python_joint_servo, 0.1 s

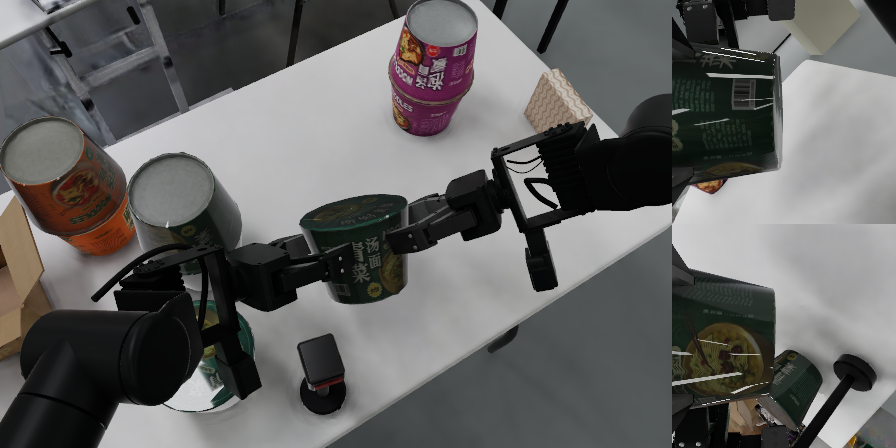R joints -59 -58 81 -92 82 -26 -19, 475 -125 162, 30 82 -48, -53 57 63, 78. L joints -57 31 -72 -73 -99 -32 31, 493 -37 162, 11 -92 -37, 70 34 -63, 78. Camera 234 87 781, 41 -21 -89, -46 -89 0
right.servo_j([-1.034, -1.012, 1.405, -1.600, 1.436, -0.450, -0.324])
right.gripper.move(0.078)
left.servo_j([-1.001, 0.543, -1.263, -1.282, -1.729, -0.552, 0.547])
left.gripper.move(0.078)

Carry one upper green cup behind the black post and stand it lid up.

right.servo_j([-1.081, -1.033, 1.429, -1.636, 1.577, -0.477, -0.350])
right.gripper.move(0.074)
left.servo_j([-1.033, 0.492, -1.317, -1.297, -1.853, -0.502, 0.567])
left.gripper.move(0.074)
